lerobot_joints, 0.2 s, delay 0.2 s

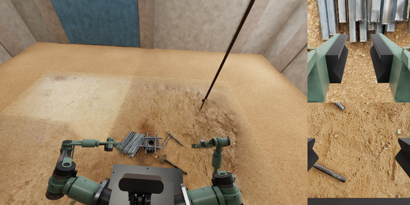R joints 116 -72 -66 -119 27 134 7, 407 -445 297, 28 1 -96, 1 -100 -1, 75. L joints 46 56 -11 -97 -46 64 -54, 421 322 66, 12 -6 -99, -43 -90 0, 25. Camera -87 -33 1422, 67 2 -74, 6 -100 3
{"right_j1.pos": 116.4, "right_j2.pos": -72.0, "right_j3.pos": -65.5, "right_j4.pos": -119.1, "right_j5.pos": 26.8, "right_j6.pos": 133.7, "right_j7.pos": 7.3, "right_grip.pos": 100, "left_j1.pos": 46.0, "left_j2.pos": 56.4, "left_j3.pos": -10.7, "left_j4.pos": -97.1, "left_j5.pos": -46.0, "left_j6.pos": 64.0, "left_j7.pos": -54.2, "left_grip.pos": 33}

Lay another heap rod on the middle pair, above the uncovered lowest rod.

{"right_j1.pos": 116.4, "right_j2.pos": -72.0, "right_j3.pos": -65.5, "right_j4.pos": -119.1, "right_j5.pos": 26.8, "right_j6.pos": 133.7, "right_j7.pos": 7.3, "right_grip.pos": 100, "left_j1.pos": 46.6, "left_j2.pos": 56.9, "left_j3.pos": -10.3, "left_j4.pos": -96.0, "left_j5.pos": -45.5, "left_j6.pos": 63.1, "left_j7.pos": -54.1, "left_grip.pos": 34}
